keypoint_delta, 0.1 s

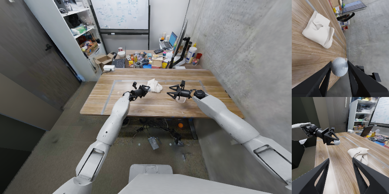R 190 520 485, -89 17 42, 42 0 91, 62. L 19 562 540, 72 27 64, 34 -94 0, 42. Camera 715, 0 78 63, 100 0 0

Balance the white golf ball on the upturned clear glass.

R500500500499500496502500504 L525499495492531495523453494
